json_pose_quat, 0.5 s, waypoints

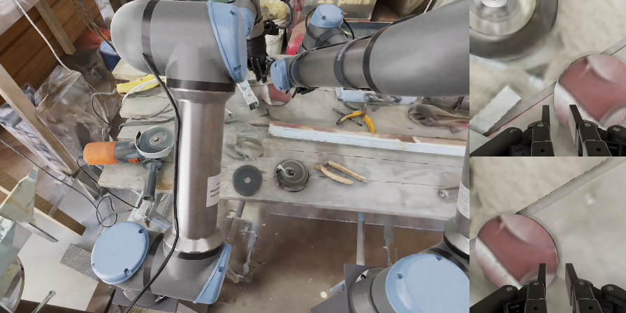R 635 -52 49, 12 19 -97, -48 -85 -22, 21. L 699 59 48, -11 -19 -97, -49 -84 22, 21. Camera -114 9 764, 54 12 -83, 13 -99 -6
{"right": {"position": [0.635, -0.052, 0.049], "rotation": [0.108, -0.960, 0.255, -0.033], "gripper": 0.021}, "left": {"position": [0.699, 0.059, 0.048], "rotation": [0.109, 0.960, -0.257, -0.029], "gripper": 0.021}}

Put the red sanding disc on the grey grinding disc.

{"right": {"position": [0.637, -0.048, 0.035]}, "left": {"position": [0.696, 0.055, 0.034]}}
